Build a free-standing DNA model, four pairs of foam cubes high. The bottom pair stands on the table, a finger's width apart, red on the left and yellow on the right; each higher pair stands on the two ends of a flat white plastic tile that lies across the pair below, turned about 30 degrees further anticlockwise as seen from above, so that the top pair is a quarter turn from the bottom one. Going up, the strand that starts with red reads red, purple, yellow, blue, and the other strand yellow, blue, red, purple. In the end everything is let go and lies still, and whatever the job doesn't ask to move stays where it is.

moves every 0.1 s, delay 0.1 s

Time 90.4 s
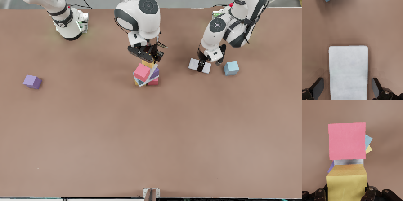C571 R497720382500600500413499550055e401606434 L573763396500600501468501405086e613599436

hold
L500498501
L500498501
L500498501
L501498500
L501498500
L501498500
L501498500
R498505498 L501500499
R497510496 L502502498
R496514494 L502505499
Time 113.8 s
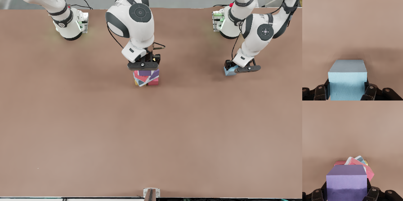C571 R492708363500600500400500500062e398607430 L618757387500600506400500490053e628594445

R500496501500500500511 L475458500
R500491501 L468452501
R500488501 L465451503
R499476500 L460453505
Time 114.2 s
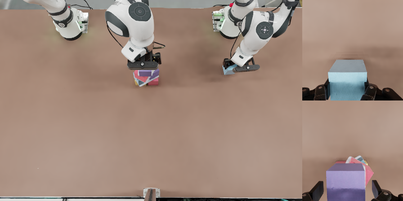C571 R492707363500600500400500500087e398606431 L612748385500600508400501491053e628593454

R498466500 L456454505500498501490
R492459494 L454460505
R487456487 L455465504500499500490
R489467488 L468475505
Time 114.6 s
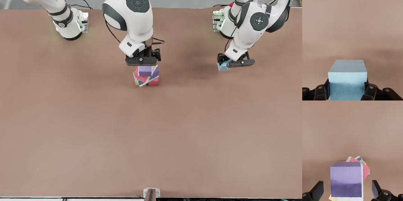C571 R490698362500600498400500501087e396604433 L600737385499600507400500492053e628593465

R485479481503499500500 L468477505
R481489476504499500500 L466477505
R476496470505499500500 L460474504502498501490
R473498467505500500500 L456471504
